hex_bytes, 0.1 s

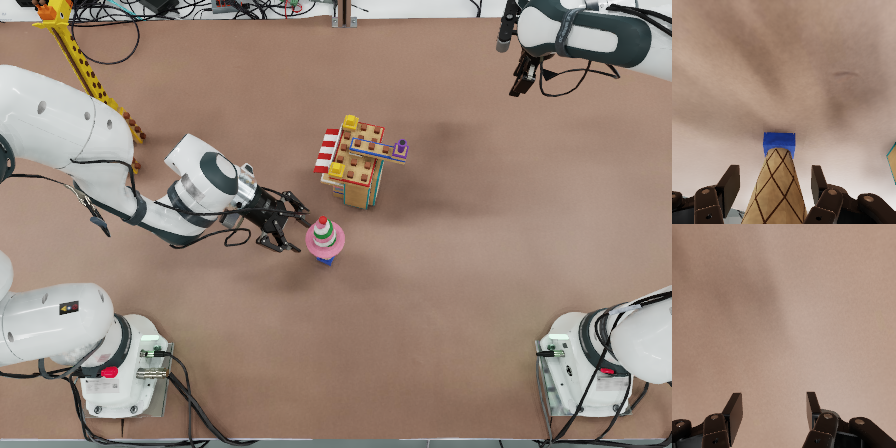R 419 834 669, 0 100 0, 30 0 96, 57. L -94 967 329, 65 71 -29, 40 0 91, 63. Camera 1038, -1 94 35, 100 1 0

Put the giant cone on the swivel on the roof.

80E7FF7FE8008008005DE7FC8018488068058084BF
